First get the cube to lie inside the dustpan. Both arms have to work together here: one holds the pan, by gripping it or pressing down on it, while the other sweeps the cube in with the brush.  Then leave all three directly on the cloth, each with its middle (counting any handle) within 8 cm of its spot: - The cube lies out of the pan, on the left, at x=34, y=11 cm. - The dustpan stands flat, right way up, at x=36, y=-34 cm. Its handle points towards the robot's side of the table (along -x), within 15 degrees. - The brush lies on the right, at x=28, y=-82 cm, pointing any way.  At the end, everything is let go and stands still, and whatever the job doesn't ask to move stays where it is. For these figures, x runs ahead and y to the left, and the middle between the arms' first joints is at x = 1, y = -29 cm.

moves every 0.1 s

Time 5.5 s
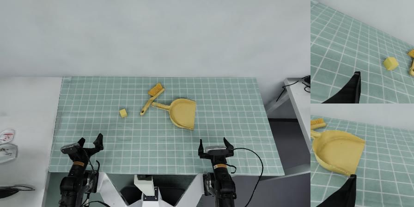C563 R565720314501538592599487504101 L421718317510533594591458504101

L504495501497504503470
L508491502495507507470
L515485507492513512483
L519481511490517516500
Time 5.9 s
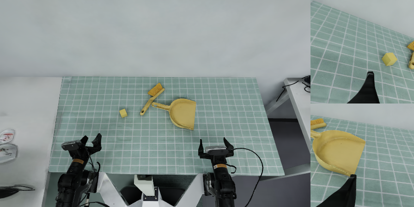C563 R565720314501538592599487504101 L424715318515540590594466499071

L528480519488522518500
L533481524488525519500
L539485529489528520500
L543487533490530520500
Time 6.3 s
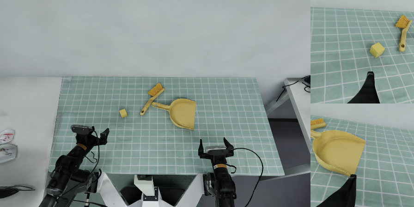C563 R565720314501538592599487504101 L434710325529557577596485475071

L548491536492531519500
L553494538492532517500
L557499539492533516500
L559502540492533515500
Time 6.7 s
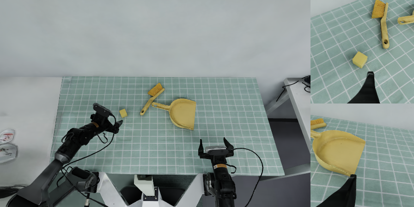C563 R565720314501538592599487504101 L451708338540571558583499444071

L562505539494534513500
L564509539494535511500
L565511536495536510500
L565514535495536509500
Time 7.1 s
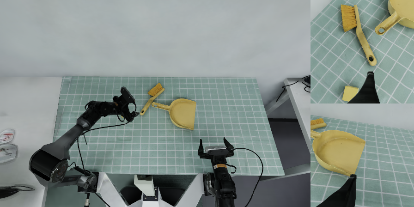C563 R565720314501538592599487504101 L472711352548580535554504416071

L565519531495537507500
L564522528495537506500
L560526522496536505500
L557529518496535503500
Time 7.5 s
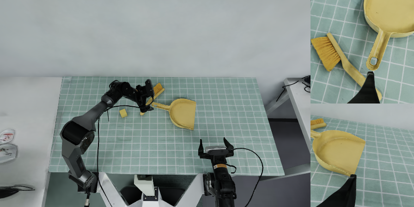C563 R565720314501538592599487504101 L492719363551585511517503402071

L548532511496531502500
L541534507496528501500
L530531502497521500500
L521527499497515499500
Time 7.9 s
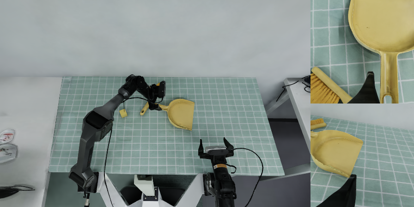C563 R565720314501538592599487504101 L504731367550586495490500401071

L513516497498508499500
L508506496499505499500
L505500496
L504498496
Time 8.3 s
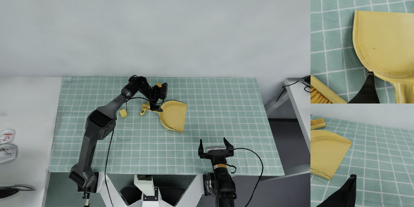C563 R565720314501538592599487504101 L505734368550586492486499401071

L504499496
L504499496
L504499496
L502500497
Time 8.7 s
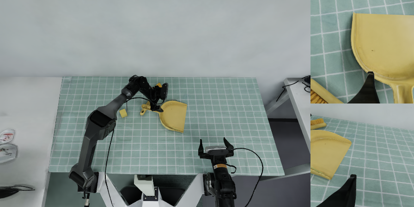C563 R565720314501538592599487504101 L506733367551586491484499401071

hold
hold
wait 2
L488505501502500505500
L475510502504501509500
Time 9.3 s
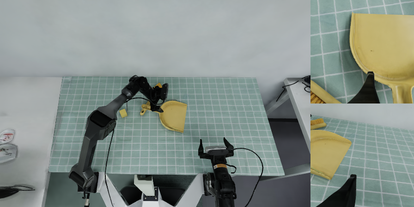C563 R565720314501538592599487504101 L505734366549587490483498401071

L470522502502503512500
L470530503500504513500
L479531504500503509500
L486534502499501506500
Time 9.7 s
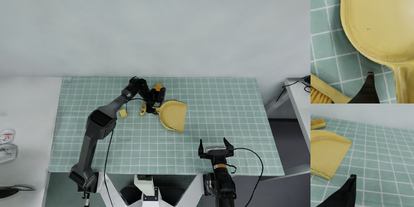C563 R565720314501538592599487504101 L499743366539591489479497402071

L492529502500500503500
L494523503
L496516504
L496512504
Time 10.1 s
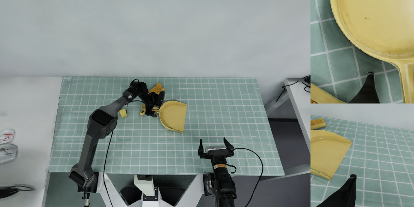C563 R565720314501538592599487504101 L497749366537592488479496402071

L497508504501499501487
L497506503501499500487
L497504503501499500480
L497503503501499500486
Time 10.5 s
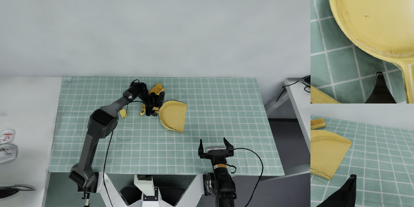C563 R565720314501538592599487504101 L497751366537592488478496402048

L497502503501499500462
L497502503501499500468
L498502502501499500483
L498501502501499500488
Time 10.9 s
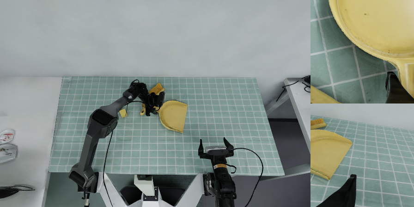C563 R565720314501538592599487504101 L497751366538592488479496402025

L499501502501499501488
L499501502500500501488
L499501502
L499501502
L499501502
hold
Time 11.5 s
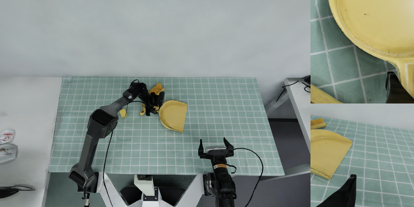C563 R565720314501538592599487504101 L497751366538592488479496402025

hold
hold
hold
hold
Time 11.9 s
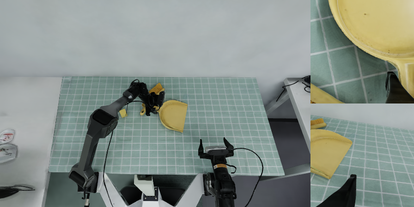C563 R565720314501538592599487504101 L497751366537592488479496402025

R497494502496499504469 L499488499
R493489504492499507469 L499475499
R489484510487499511482 L496461486500496500490
R487482515484499512500 L495448471500492499490
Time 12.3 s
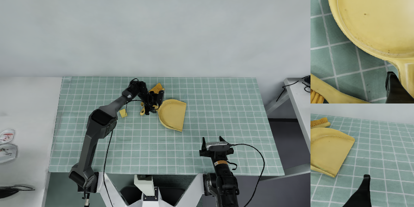C563 R563716316497546589600495506070 L495746365535593489482496402025

R484484523483500513500 L490452453501486498490
R482486528483501513500 L488463440501483497490
R478490537482503512500 L481479433502479497490
R482493532487504508500 L487487455502485497490
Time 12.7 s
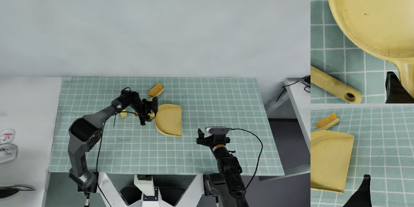C563 R556712325489562577599511505070 L488737347535593495500495400025

R479493540486505507500 L484489455502482497490
R471496550485507505500 L472489452502478497490
R461498560482508506500 L459490442502472497490
R455504561483510504500 L448491447502470497490
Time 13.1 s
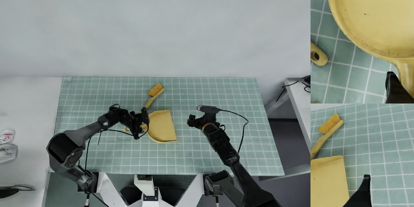C563 R546710342489574566598519495070 L476735330535594505524496403025

R453509559484510501500 L441492454502469497490
R449515554486511499500 L434493466503469497490
R447517550488512499500 L428494475502470497490
R445521545490512498500 L426495486502472497490
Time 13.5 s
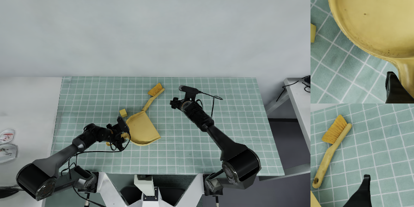C563 R528715361495584554597518481070 L452734319531593519556498417025

R443524541491513496500 L426496491502474498490
R442529534493513495500 L434498495501479498490
R441532529494513494500 L441500499501482498490
R444536520496513494500 L455510502501487498490
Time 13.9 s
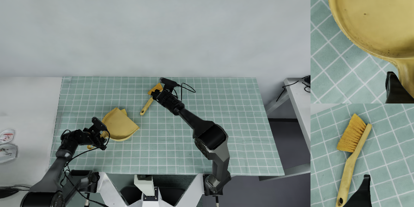C563 R507724373504588547594513468070 L428734319525593528577499436025

R447539514498513493500 L465520503501490498490
R458539507499512494500 L481526502501495498490
R466538503500510494500 L491528503502497498490
R478533501501507495500 L499518503502499498490
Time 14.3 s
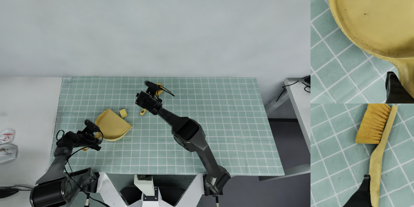C563 R491738376513588545590508458070 L421742319524593529580498440025

R487528500501506496500 L501508502
R496517501501504497500 L502501502
R501508501501502498500 L503500501
R503502501 L503500500
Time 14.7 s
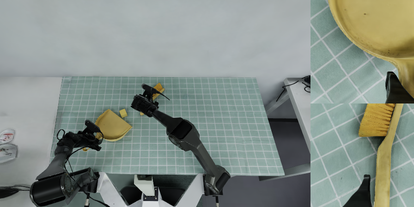C563 R488743376516588545589507455070 L420744320524592529580498440025

R503500501 L503500500
R503501501 L503500500
R503501501
R502501501
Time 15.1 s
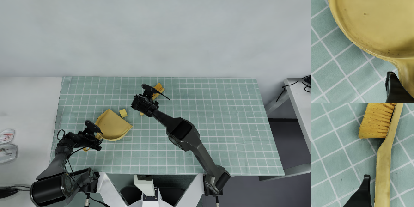C563 R488743376516587546589507455070 L421744320525592530581497441025

R502501500
R502501499
R502501499
R501502499
hold
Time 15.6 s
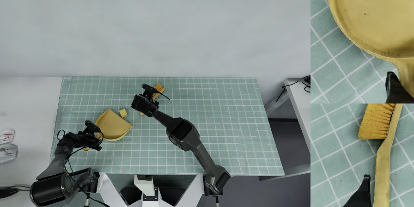C563 R488743376517587546589507455070 L421744320525592530581497441025

hold
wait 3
R497504507499501500500
R495508513499503501500
R493516514499503501500
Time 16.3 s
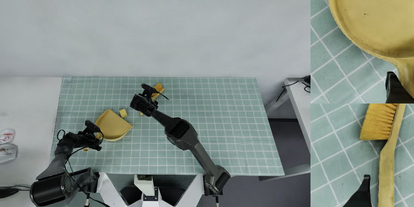C563 R487745378518587546588506453070 L421744320525592530581497441025

R495522512498502502500
R498524508
R499522505
R497516504
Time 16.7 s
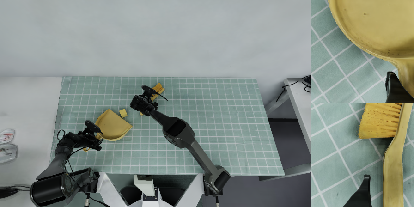C563 R488753380521588543587503451070 L421744320525592530581497441025

R496513503501500503500
R497510503
R497508502
R498504503501499502487
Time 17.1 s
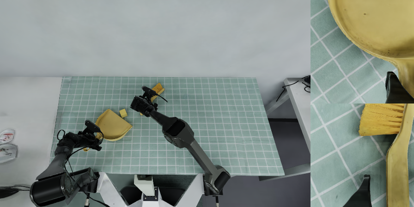C563 R488756380520588543587504451067 L421744320525592530581497441025

R498505503500499502487
R497505502500499502476
R497505502500499502482
R497505502500499502460
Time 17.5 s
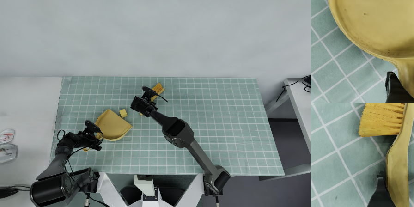C563 R488756380520588544587504451035 L421744320525592530581497441025

R497504502500499502460
R498504501500500502472
R499504500500500501479
R499504500500500501479
R499504500499500501479
R498504500
R499504500
R499504501
R499503500
R499503500
R498504500
R499504500
R499503501
R499491500
R498479500500499501490
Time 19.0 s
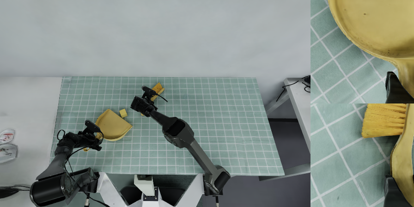C563 R487756380519588544587505451022 L421744320525592530581497441025

R498465499499490501490
R498452497499482501490
R497452496499473502490
R497459497499468502490
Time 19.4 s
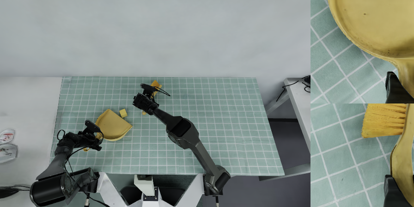C563 R487746379510590543595504469022 L421744320525592530581497441025

R497473496499464501490
R497482495499463501490
R496486495500463501490
R495486495500463501490
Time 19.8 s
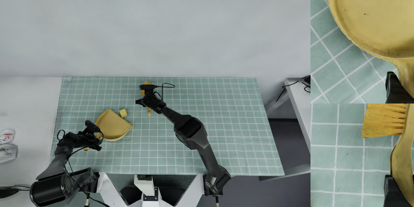C563 R487745376492592539600505509022 L421744320525592530581497441025

R494485495501464501490
R494484496501465501490
R494484496501466501490
R495484495501466501490
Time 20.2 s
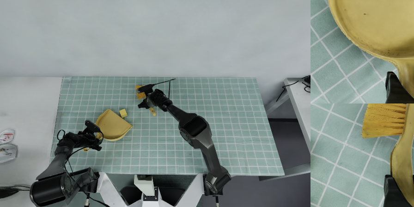C563 R487745374479593530589506545022 L421744320525592530581497441025

R495484495501465501490
R495485493501464500490
R496486492500464500490
R496485493501465500490
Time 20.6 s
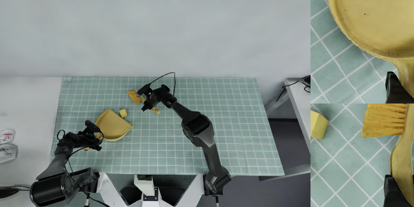C563 R486744372470593518566507575022 L421744320525592530581497441025

R496487494501469500490
R496490493500472500490
R496496494500479500490
R497502496500484500490
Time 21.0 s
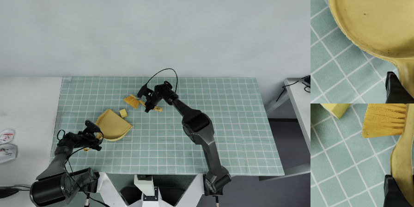C563 R486744370467594509543507590022 L421744320525592530581497441025

R497500498500490501490
R497496499500494501490
R497491500501497502490
R496488500
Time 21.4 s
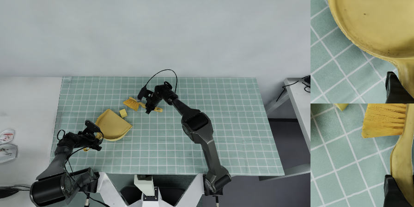C563 R486747370467594506538507592022 L421744320525592530581497441025

R496488500
R497488500
R497489500
R498490500
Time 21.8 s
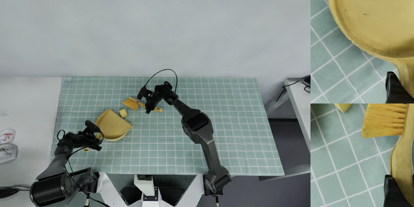C563 R486745370466594506537507593022 L421744320525592530581497441025

R498492501
R499495501
hold
hold
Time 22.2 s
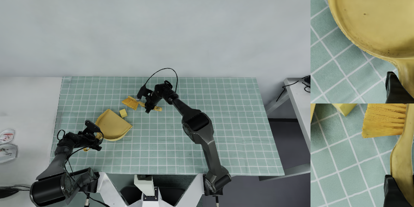C563 R485744370465593507536507593022 L421744320525592530581497441025

hold
hold
R499506497 L494502498
R497511495 L489504496
R497515495 L489508496
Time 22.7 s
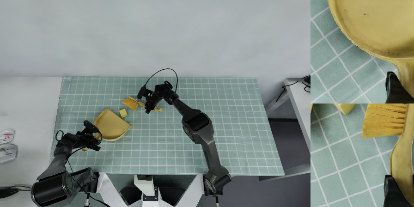C563 R486745369465593506537507593022 L419744320524592531581499441025

R497518497 L493511497
R498517498 L497512497
R498517499 L499511498
R498518498 L500509499499499500514
